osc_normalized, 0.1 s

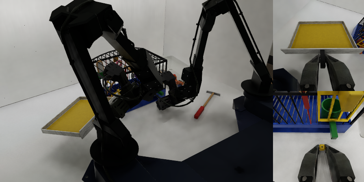R 302 -99 14, 76 3 -65, 4 -100 1, 15. L 169 222 169, 62 39 -68, 54 -84 0, 12. Camera -485 553 668, 72 -48 -50, -56 -83 0

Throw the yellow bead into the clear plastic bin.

[-0.002, -0.001, 0.001, 0.000, 0.000, 0.000, 1.00, 0.000, 0.000, 0.000, 0.000, 0.000, 0.000, 1.00]
